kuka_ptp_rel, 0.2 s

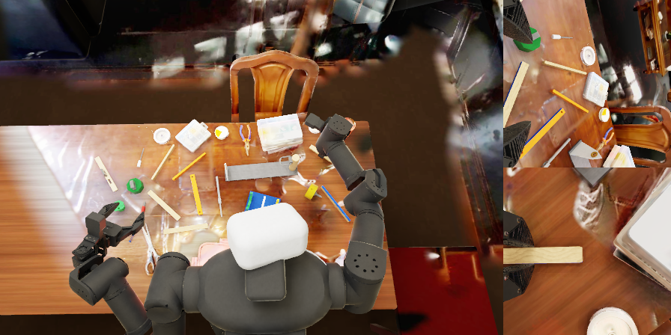R joints -58 -24 60 -50 13 57 68, 544 -310 28, -1 1 -100, 79 -62 -1, 20. L joints 32 8 61 -141 0 46 -76, 272 454 237, 77 -27 -58, -35 -93 -3, 92. Camera 28 25 1325, 33 0 -94, -2 -100 0

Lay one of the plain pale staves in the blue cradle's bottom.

R: PTP_REL {A1 -0.93, A2 -2.55, A3 0.82, A4 -5.94, A5 1.15, A6 3.80, A7 3.47}
R: GRIP(0.0)
